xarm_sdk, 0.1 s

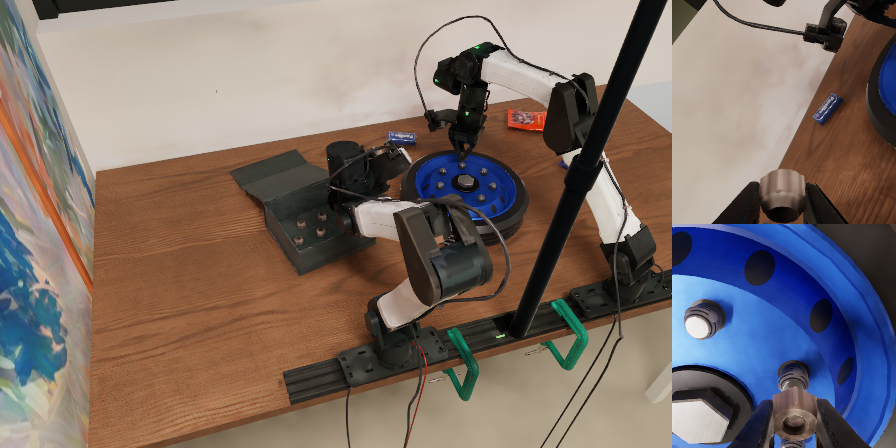R 425 -91 116, -5 -1 -100, 72 -69 -3, 20. L 335 176 235, 78 -61 -15, -49 -43 -76, 20. Camera -487 511 912, 68 -21 -70, -29 -96 0
right.set_servo_cartesian([425.2, -91.3, 115.8, -178.1, 2.2, 46.1])
right.set_gripper_position(175)
left.set_servo_cartesian([334.7, 175.9, 235.2, -101.1, -39.4, -121.1])
left.set_gripper_position(177)

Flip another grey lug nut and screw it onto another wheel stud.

right.set_servo_cartesian([426.9, -95.8, 137.7, -178.6, 1.0, 80.2])
right.set_gripper_position(113)
left.set_servo_cartesian([321.2, 140.4, 228.2, -93.0, -12.6, -142.2])
left.set_gripper_position(84)
